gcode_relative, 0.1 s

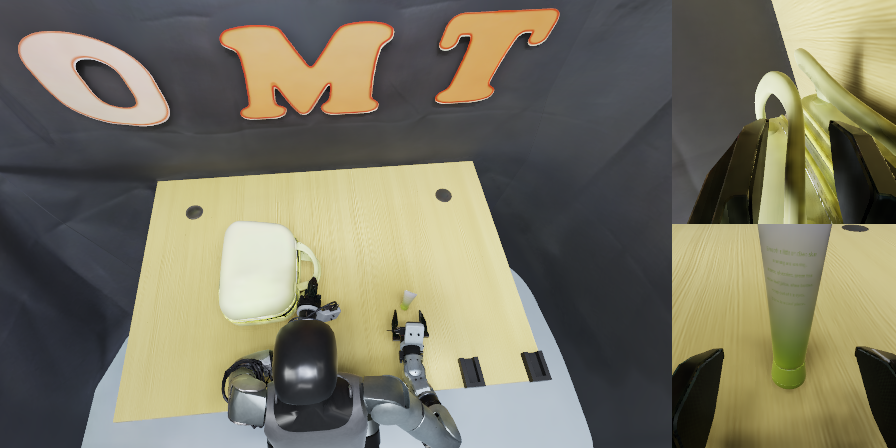R 242 -268 56, 98 -9 -18, -9 -100 0, 65. L 337 12 94, 96 -11 -27, -22 32 -92, 29. Camera -84 -29 1156, 50 -3 -86, -5 -100 1

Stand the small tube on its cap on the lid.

T1 G91 G1 X4.1 Y-0.5 Z-1.0 A0.0 B0.0 C0.0 S65.0
T2 G91 G1 X-4.3 Y-0.7 Z1.1 A-0.3 B0.2 C-0.7 S29.9
